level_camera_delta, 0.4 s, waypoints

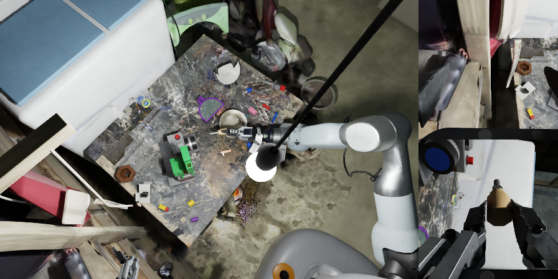R 56 959 363, -99 0 10, -1 -99 -13, 23. L -256 660 -74, -63 56 53, 65 1 76, 92. Camera 1099, 0 94 33, 100 0 0

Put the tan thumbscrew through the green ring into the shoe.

R480515443500485504489
